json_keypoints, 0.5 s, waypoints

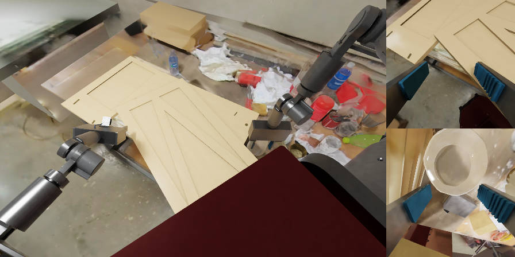R 215 -519 95, -5 -3 -100, -59 -81 5, 72. L 569 7 206, 59 -35 -73, -59 -80 -8, 74. Base. Head -31 57. Camera 47 -42 844, 46 -29 -84, -53 -85 1
{"right": {"points": [221.2, -515.4, 214.7, 241.8, -481.7, 92.5, 187.9, -555.8, 97.4]}, "left": {"points": [498.1, 50.0, 293.0, 541.2, -30.4, 201.9, 596.4, 45.2, 209.8]}, "base": [0.0, 0.0, 0.000], "head": [-0.549, 0.998]}

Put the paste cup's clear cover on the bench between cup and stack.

{"right": {"points": [221.3, -515.9, 207.3, 240.0, -484.8, 85.3, 189.8, -553.8, 89.9]}, "left": {"points": [498.1, 50.0, 292.9, 541.2, -30.3, 201.9, 596.4, 45.2, 209.8]}, "base": [-0.1, 0.0, 0.000], "head": [-0.548, 1.000]}
